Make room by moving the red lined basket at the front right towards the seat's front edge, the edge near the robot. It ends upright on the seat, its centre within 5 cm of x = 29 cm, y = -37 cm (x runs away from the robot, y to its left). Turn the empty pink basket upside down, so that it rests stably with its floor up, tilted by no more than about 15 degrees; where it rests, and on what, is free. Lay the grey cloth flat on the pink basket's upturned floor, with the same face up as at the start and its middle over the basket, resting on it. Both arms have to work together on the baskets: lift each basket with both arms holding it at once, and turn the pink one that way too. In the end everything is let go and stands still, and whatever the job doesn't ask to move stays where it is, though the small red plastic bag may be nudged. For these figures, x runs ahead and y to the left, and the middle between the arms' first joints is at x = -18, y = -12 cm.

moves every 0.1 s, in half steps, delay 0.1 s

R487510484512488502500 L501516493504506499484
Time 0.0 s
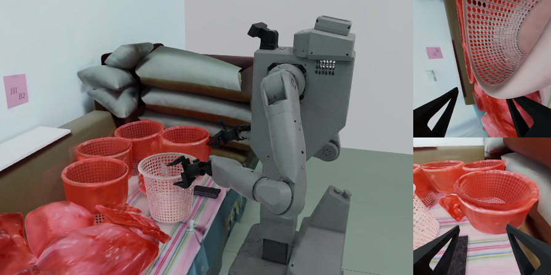C520 R502688750413538533536501593089e648676688 L457685636414535536532594485089e567656527

R476520467521478504500 L504530488507514497483
R472532457527472502500 L507546480509518494474
R477534464527474502500 L507554475506518493484
R475528465527472504500 L506550476506516493475
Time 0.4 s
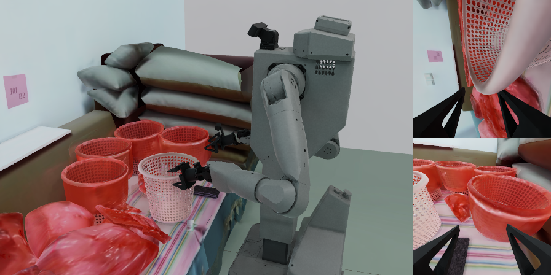C520 R496692742407529523520487597089e650676696 L457690633419534547532594488054e569653524

R472526464527472504500 L506546478507516495484
R472528464527472504500 L506546478507516495474
R473526465527472504500 L509562473504516490484
R472528464527472504500 L514578475502518484478
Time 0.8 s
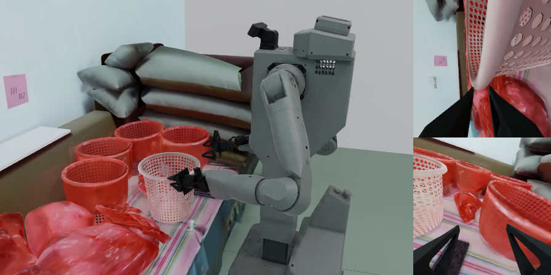C520 R490697734403522509501469595089e649676707 L455689631424524560525597494020e568650521

R471526466527474504500 L517598472498516479487
R471526464527474504500 L514612477497516475484
R471526464528474506500 L512622487493518473484
R471526464526472507500 L508630493490518470485
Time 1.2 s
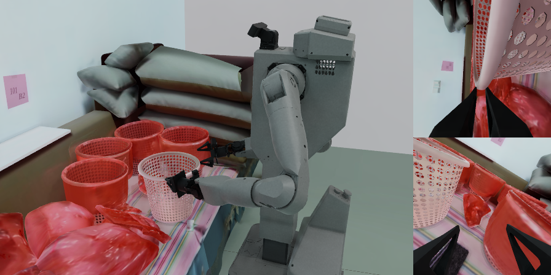C520 R484702725402517494486451586089e645677716 L452688629428516567520598498016e565648519

R500500500500500500500 L500500500500500500486
R500500500500500500500 L500500500500500500486
R503502492 L507508508506506498488
R497510477502492499500 L504508505503504497488
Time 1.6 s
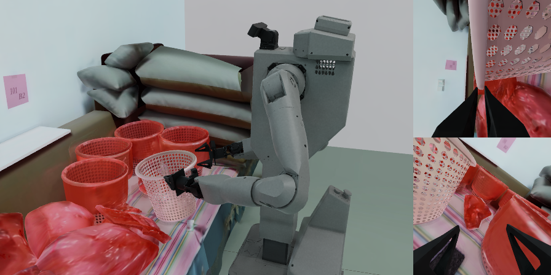C520 R482703721402516488481447582089e643677719 L452686629428513568517598500013e566647518

R501502502 L504506505501502497488
R503498507 L504504505
R503500503 L504504505
R503500503 L502506506
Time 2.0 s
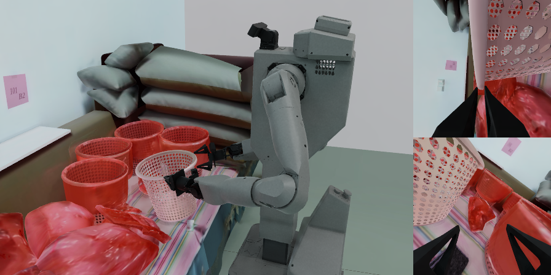C520 R482704721402516488481447582089e642677719 L452686629428513568518598501013e565647518

L504504505501502497515
L501504502499500498515
L500504500500500500513
L497496497
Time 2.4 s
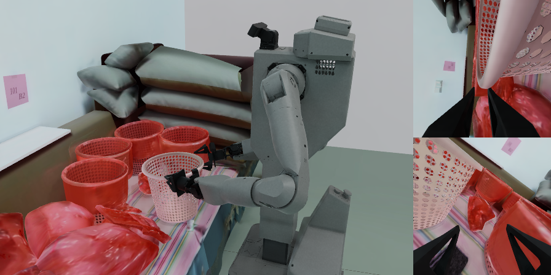C520 R482704722402517488481447582089e643677719 L453687630429514569520598500027e565647519

L495496498
L497496499
hold
L502500495500500500519
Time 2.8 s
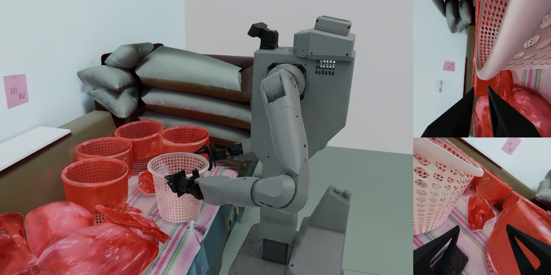C520 R482704722402517488481447582089e643677719 L453687630429514569520598500027e566647518

L507504491500500500519
L511506480500500500510
L518510475
L518512475
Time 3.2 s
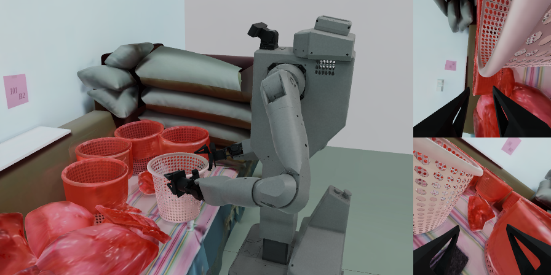C520 R482704722402517488481447582089e643677719 L454687627428513569518598501045e567646517

L515510479
L512508482
L509508486
L509508486
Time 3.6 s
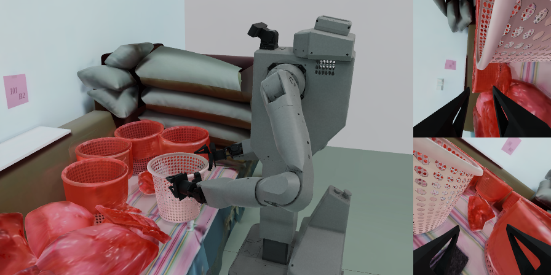C520 R482704722402517488481447582089e643677719 L455688623429513569518598501045e568643515

L509508486
L509508484
L507508491
L503504497
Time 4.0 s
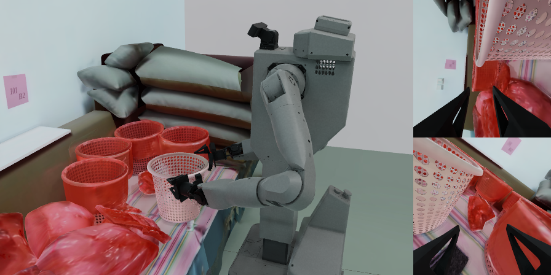C520 R482704722402517488481447582089e643677719 L457689621429513569519598501045e569642514

hold
hold
R487512490512490502500 L496528510500508496483
R474524483521480504500 L491552521503516490483
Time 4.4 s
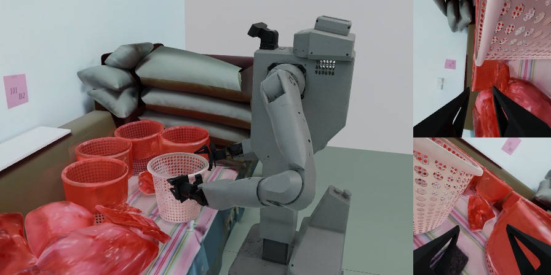C520 R482704722402517487480445581089e641677721 L457690621430513571519598501036e568643515

R466530479526474507500 L480562525504518488474
R465526484526474507500 L471554525503518490484
R474524478526474507500 L471550525503518490483
R484526470526474505500 L474552528504518490493
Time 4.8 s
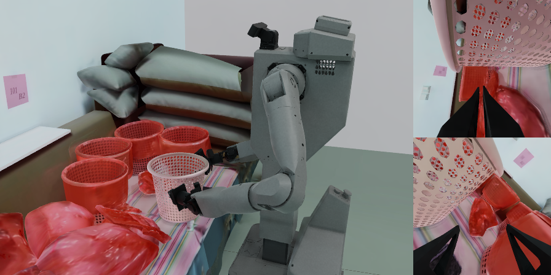C520 R476710717405516473470430565089e635678728 L455704626443518580528596498000e561647519

R490528463526474505500 L482554531504518490500
R491528463526474505500 L486558536504520490500
R493526466524476506500 L487550531504518490500
R491518473519480505500 L483538526503514492500
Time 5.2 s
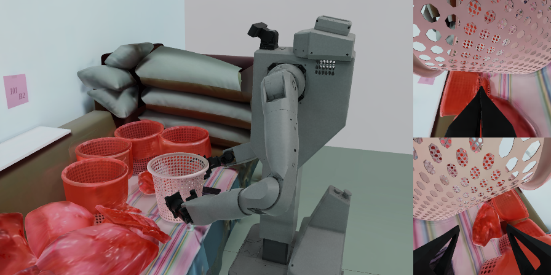C520 R475716708411519459462419545089e629677733 L454716632457521588537593496000e554653525

R492514480517484504500 L487530522502510495500
R496508489510490503500 L491516514
R498508490507492501500 L494516513501504497500
R499510487507492501500 L499518513503506497500
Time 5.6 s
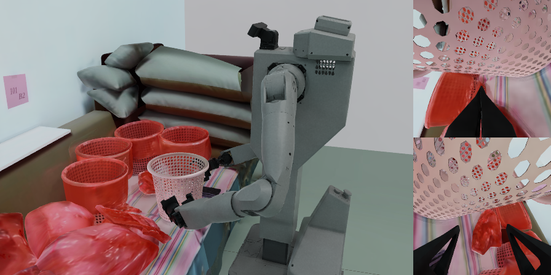C520 R474718706414521454461415535089e626677736 L451720635461520590539592496000e550657530

R500512485509490501500 L500522515500506496500
R497506486507492501500 L496514512501506497500
R496504491505494502500 L496510510
R496506491505494502500 L496512510501504497500
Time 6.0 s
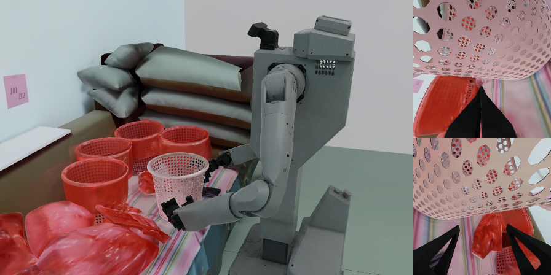C520 R474720704416522451460413529089e624677737 L451724636466521592541591494000e548659532

R500508489507492501500 L498514512
R500508489506494500500 L498510512501504497500
R500504494 L499506509e486500503
R499502498 L498500505e488496498
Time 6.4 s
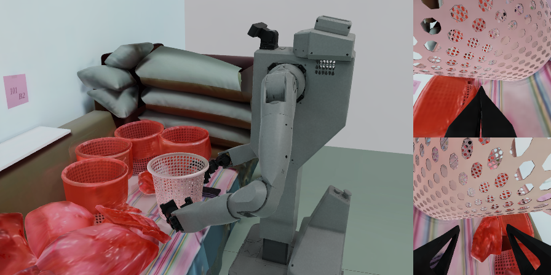C520 R474721702417524449460412525089e623677738 L452726638468521592542590494000e547660534

hold
R500502496 L497498497
R500502496 L495498498
R500502496
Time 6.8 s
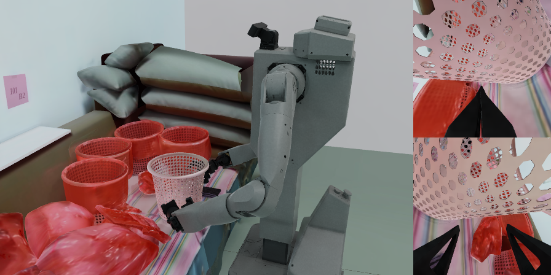C520 R474721702417524449460412525089e623677738 L453727639469521593543590493000e546660534

hold
hold
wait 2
R496500491 L504500509
R493500481 L508500520
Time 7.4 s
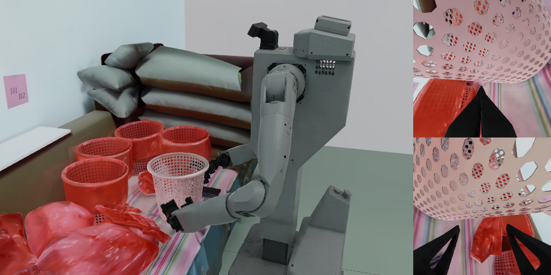C520 R474721702418524449459412524089e623677737 L452727639469521593543590494000e546660534

R490500476 L510500526
R489498472 L514498529
R489498472 L516500530
R488498475 L516502530
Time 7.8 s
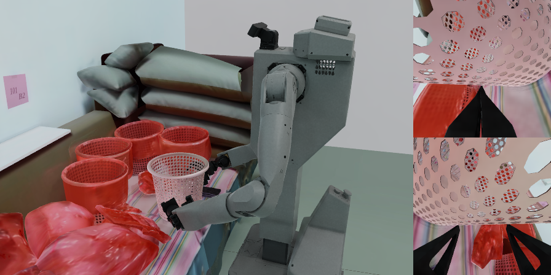C520 R472721698417524450460412524089e621678736 L452726642467521592542591494000e546661535

R494500481 L513502523
R501502480 L517502521
R506478478 L518476519
R506454478 L518450519
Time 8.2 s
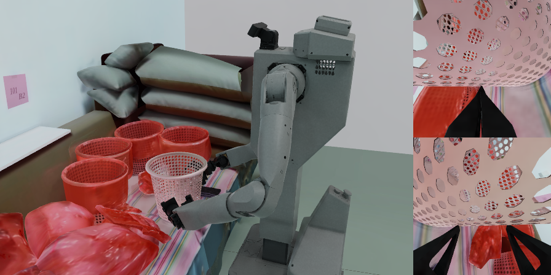C520 R470721699416525452460412524089e620678735 L451726643466522591542591494000e546661535

R514432477492494486500 L525424514498506484500
R517418474484494472500 L530408510496504469500
R521424472481494469500 L534410510495506465500
R524434469481494469500 L538420508494508468500
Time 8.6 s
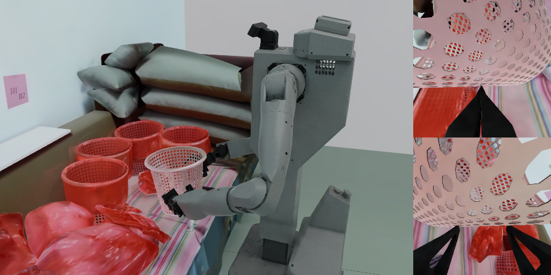C520 R472708699422536449444422530089e622677738 L455714642472536589559580487000e545654527

R519462471489494483500 L525450507497506482500
R509480475497494497500 L519474514505504496500
R508496477498494501500 L517490515506502500500
R508498477498494501500 L515492516506502500500e497498499
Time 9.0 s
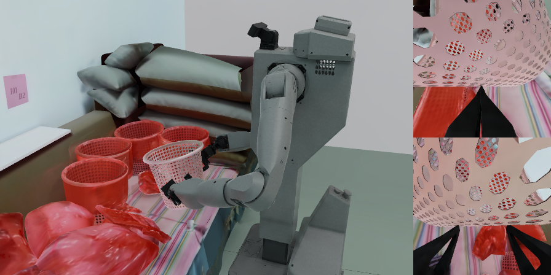C520 R473704698425540448439428533089e622677739 L456709641476541588565575484000e542648522

R508496477498494501500 L515490516506504500500e497498499
R508496477496494501500 L513486516504504500500
R504492479496496501500 L508484514504504500500
R504492479496496501500 L508484514504504500500
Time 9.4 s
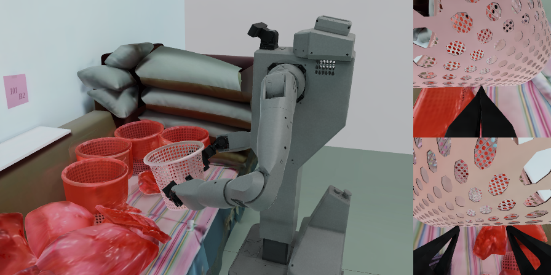C520 R474705698425541448438428533089e623677739 L457710641476541588565574484000e543647522

R505494481 L508488514
R505494481 L510488513
R505496481 L510488513
R505494481 L510488513
R505494481 L510488513
R505494481 L510488513
R505494481 L510488513
R505496481 L510488513
R505494481 L510488513
R505494481 L510488513
R514482477487492488500 L519472510502506484500
R521468472477488475500 L529456508501510470500
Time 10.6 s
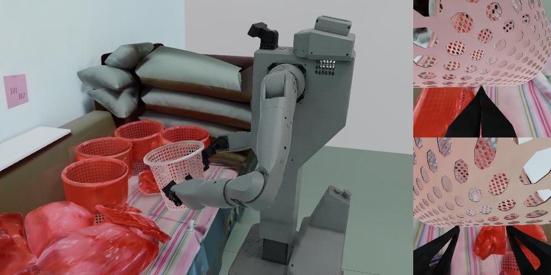C520 R474705698426542447437430534089e622677739 L458710641477542588567572483000e542647522

R519456473474488472500 L530446510503512464500
R517456474473488476500 L523444510506512465500
R519464473471488477500 L525454509507512465500
R519470473471490475500 L529462508507512463500
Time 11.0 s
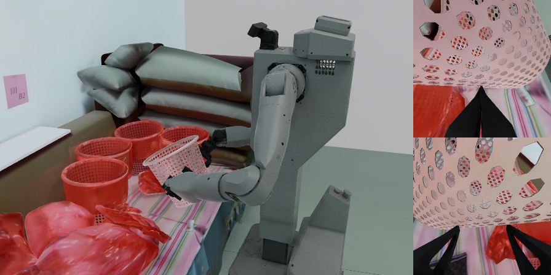C520 R479699696440545434421454541089e620676741 L463702640496547588584550477000e537641519

R517476474468490474500 L530470510508510462500
R517478472467490477500 L525472509508510462500
R515480472465492477500 L523476510510508461500
R512482471465494477500 L521478509512506461500
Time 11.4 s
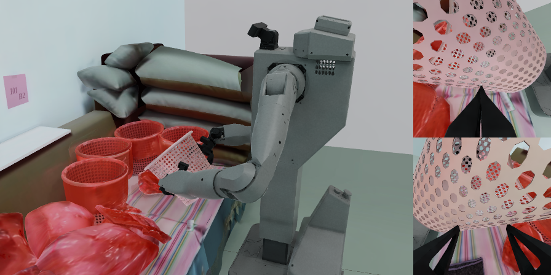C520 R482697695451541423413478544089e618677741 L467698639514542590593526473000e533639519

R511486474463494478500 L520484511512504461500
R511486474463496478500 L520490511512504461500
R510486477463498478500 L519490514514502460500
R508488477463500478500 L519488514514502460500
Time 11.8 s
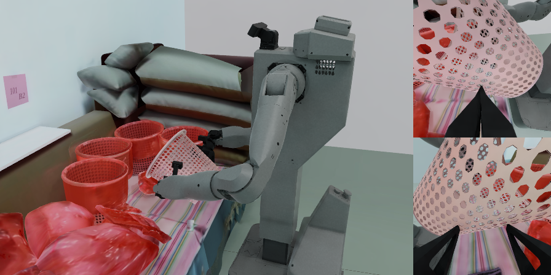C520 R484696694457531415411500545089e616678738 L468696638524532592596505473000e532641520

R506490478463500478500 L519490514512500461500
R504492479465502477500 L519492514511500459500
R502490478465504477500 L519492514513498458500
R503488480464504480500 L519494514513498458500
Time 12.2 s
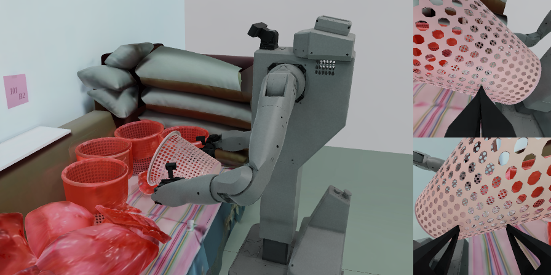C520 R485695693458515410415528545090e616680733 L468693638528515595595478476000e532645523

R503490480466506479500 L521494515513496458500
R504492479467506477500 L521496515511496459500
R504492479467508477500 L520494513511494459500
R504492479465510477500 L524498512510494460500e532526511
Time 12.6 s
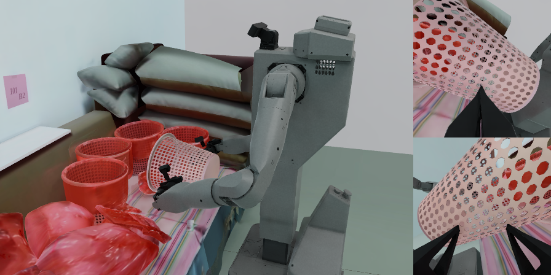C520 R486694693454502411424550541090e618681726 L467690639523500597588456479000e534648525

R504492479467510477500 L525500509510492460500e537522507
R503494480468510474500 L528502510509492458500
R503494481470512473500 L530504511507492458500
R501490482472514474500 L529498512506492461500
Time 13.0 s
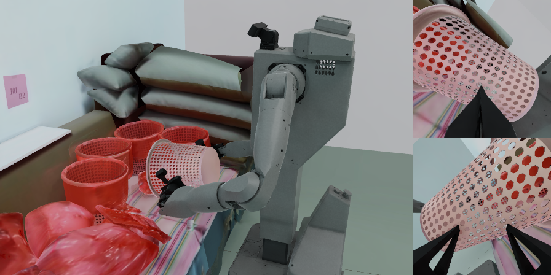C520 R487693693445491417438570534090e622683716 L466689639511490599575435485000e540650526

R501490482474514474500 L527494513506492461500
R501494482476512473500 L527496513503492460500
R497494482476514473500 L525498514501492461500
R494492485475514471500 L525496514501492461500
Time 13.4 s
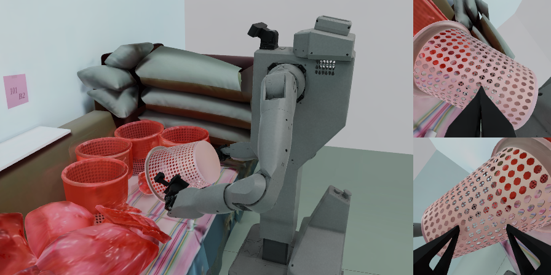C520 R486692693433489426456585527090e625683703 L464687640495487599557418492000e545651524

R491492484477514470500e513496445 L521496515500492461500e542508498
R490494485479514470500e511496452 L517496517500492461500e543510500
R492498486483510468500 L517500521498492462500
R489500489482510466500 L517502521496492463500
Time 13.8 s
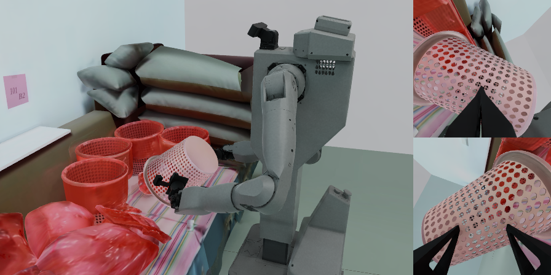C520 R484691695423494437478596518090e627683693 L462687641480493598535406500000e551651523

R483502485480510467500e500496472 L510502520496492463500
R486506482482506466500e502498495 L506502521496494463500
R487512488487502467500 L507512527491498463500
R484512491487500467500 L505512528491502463500
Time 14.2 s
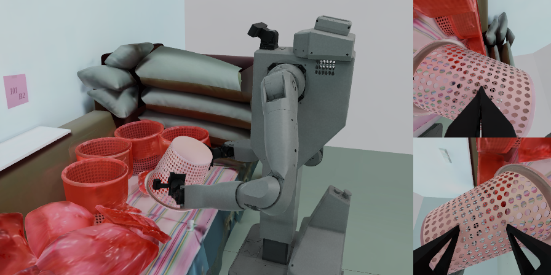C520 R480694696416508446505600507090e626683687 L458690642468507595509401510000e553652524

R479516485484496465500e469506497 L497516525491504463500
R477518486483492468500e465508516 L490516528492506464500e485524528
R478530489484492470500 L492528529492510464500e484532536
R477536490484494470500 L494542528494508464500
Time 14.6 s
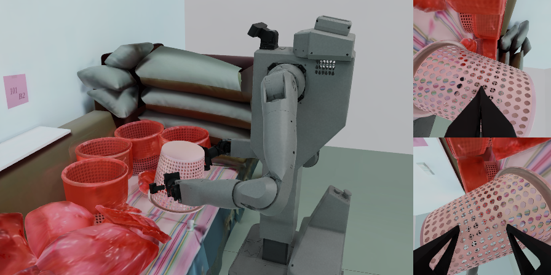C520 R476700698420524445531595496090e621683687 L452696644471525592482404520000e550654527

R484542487487494479500e485508549 L505546524498508475500
R491534484493494492500e505506571 L512536519502508488500
R500530483495492498500e514504572 L521532520503508492500e517534536
R505530491499492498500 L529532523503510490500e524536538
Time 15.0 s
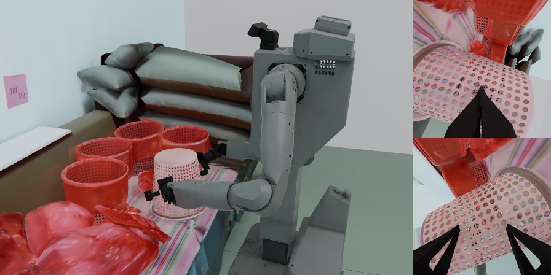C520 R474709697423530444542590490090e618684694 L450705644474533591472407525000e548659532

R500522489499494498500 L524522523505506491500
R501510482499492498500e506500553 L522512517505506496500
R501504480498492501500e512498568 L521506515506508498500
R504504483500492504500e511496565 L523508519506508498500e514516518
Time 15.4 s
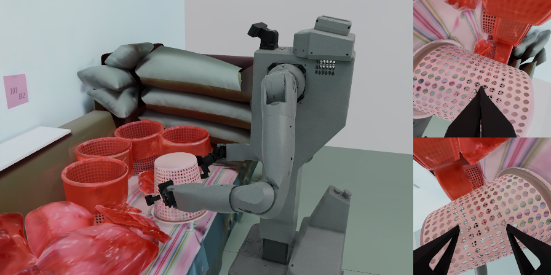C520 R473713697423532444545589489090e619684701 L449709644474534590469408525000e551663536

R505510491501494502500 L529510523507508497500e516520524
R504512488498494501500 L525514520507506497500
R503512481499492503500e500498532 L524514516507506497500
R503506480499492503500e501496540 L521506515506508498500
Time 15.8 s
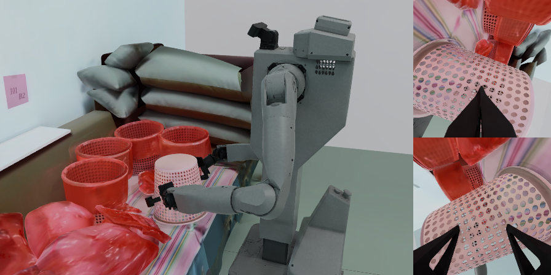C520 R473716698423531445544589489090e621684709 L449711644474533591469408524000e552664538

R505500485501492502500 L526504516504508499500
R504496488501494502500 L525498520506508498500
R504496483498494501500 L523498519506508498500
R504496483498492501500 L522498517506508498500
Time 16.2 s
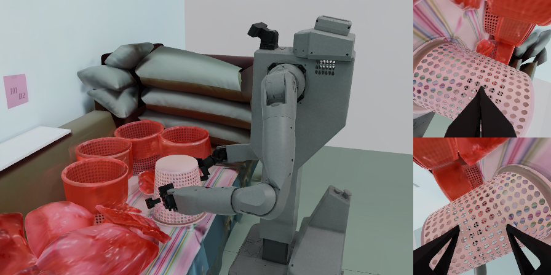C520 R473716698423531444544589489090e621683713 L450712644475533591469408525000e552665539

R504496483499492503500 L522498517506508498500
R504496483499494503500 L524498516506506498500
R504496483501494502500 L524496516506506498500
R506494483501492502500 L522498517506506498500
R504496483498494501500 L519496516506506498500
R504496483498494501500 L521496515506506498500
R504494483499494503500 L520498513504506499500
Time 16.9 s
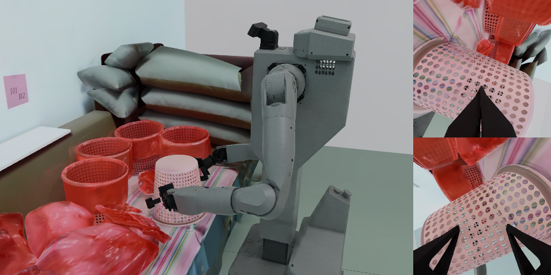C520 R473716699423531444544589489090e621683713 L450712645475533591469408525000e552665539

R504494483499494503500 L520498513504506499500
R504496483501494502500 L521496515504506499500
R504496483500494500500 L521498515504506499500
R504496483498494501500 L520498513506506498500
R504496483499494503500 L520496513504506499500
R504494483499494503500 L521496515504506499500
R504496483501494502500 L521498515504506499500
R517496504503494501500 L510494492504506500500
R528496526507492501500 L500492468503508503500
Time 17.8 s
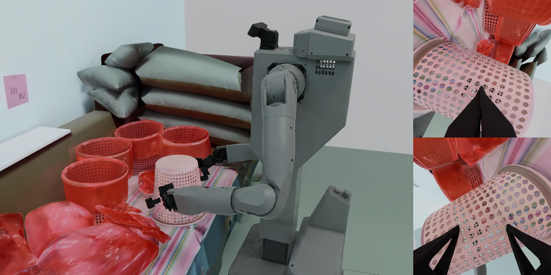C520 R473716699423531444543589490090e622683715 L450712645476532591469408524000e551664538

R541496537520492501494 L489482457502512514514
R546504550532496500494e547478569 L475480448493512526507
R546506550539498501490e551474574 L472482451487512533507
R547510552543498500494 L476478462487512533500e460452454
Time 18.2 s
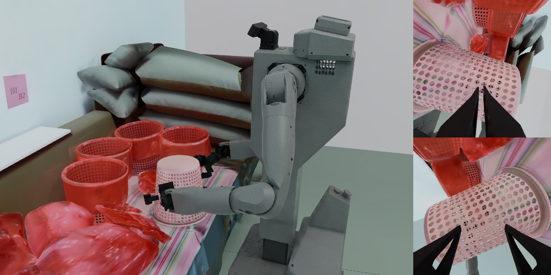C520 R481715702426539445542590507080e628681721 L449705640480527594486404525007e549661534

R546506544541498501491 L481476473490514534506e452446450
R543504537539498501494 L481474475487516538506
R541506531539498500491 L468466470486514540507
R541508531539498500494 L468460474492512538505e461452466
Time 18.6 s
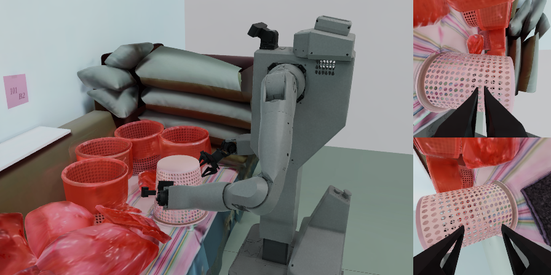C520 R489715707427551456540586532068e637677729 L448700637484528595513405530013e542653528

R538512536541498501493 L477468479491514536507e461450466
R537516539541498501500 L478472477486514536505
R538520534539498500495 L472468474487512538507
R536522535539498500500 L474464478492514538505
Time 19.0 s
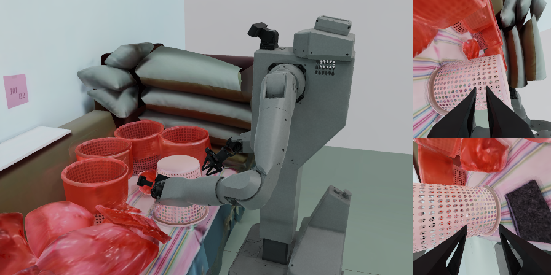C520 R496718711427561469539574555059e643673734 L445693636488528595539413531021e536646523

R534524536541498501495 L477468479489514537508
R534524536541498501500 L477468481489512537506
R534524536539498501494 L483464485492514538511
R532522537539498501500 L484466487491514536509
